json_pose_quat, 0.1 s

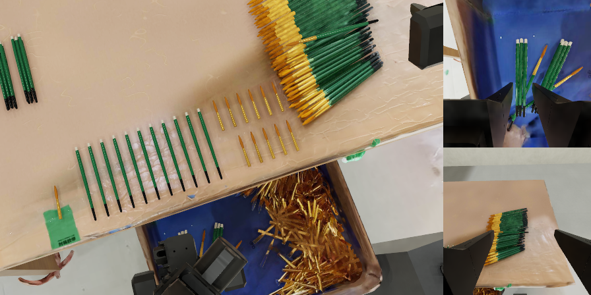R 352 -308 280, 77 1 -64, 0 -100 -2, 86. L 157 113 -110, 27 -3 -96, -9 -100 0, 26. Camera 138 58 805, 23 -8 -97, -32 -95 0
{"right": {"position": [0.352, -0.308, 0.280], "rotation": [0.007, -0.905, 0.004, -0.425], "gripper": 0.086}, "left": {"position": [0.157, 0.113, -0.110], "rotation": [0.008, 0.990, -0.043, 0.136], "gripper": 0.026}}

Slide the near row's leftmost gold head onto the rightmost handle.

{"left": {"position": [0.156, 0.113, -0.049], "rotation": [0.010, 0.989, -0.043, 0.138], "gripper": 0.027}}
